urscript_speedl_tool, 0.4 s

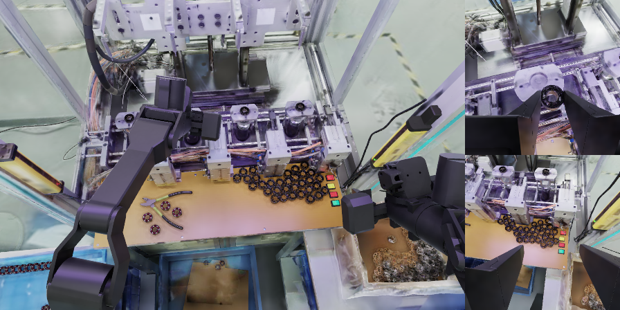R 266 524 195, -15 76 63, 97 0 23, 59. L -108 634 427, 10 74 66, 99 1 -15, 21. Camera 832, 1 89 45, 100 -1 0

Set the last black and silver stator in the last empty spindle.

speedl(in_tool([0.000, 0.000, 0.000, 0.00, 0.00, 0.00]), a=5) # right
rq_move(77) # right
speedl(in_tool([-0.001, -0.022, 0.007, 0.01, 0.01, 0.00]), a=5) # left
rq_move(211) # left
